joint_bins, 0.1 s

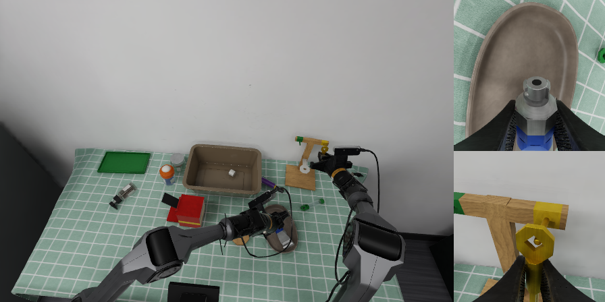R joints -17 114 -73 -63 -27 52, 550 -379 168, 92 13 -37, 13 -99 -3, 12. L joints -60 134 -108 8 32 -91, 314 -206 51, 36 -43 -83, 33 -77 55, 28. Camera -58 -51 872, 65 4 -76, 7 -100 1

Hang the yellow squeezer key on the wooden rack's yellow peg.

128 130 126 127 129 129 0 128 128 128 128 128 128 0
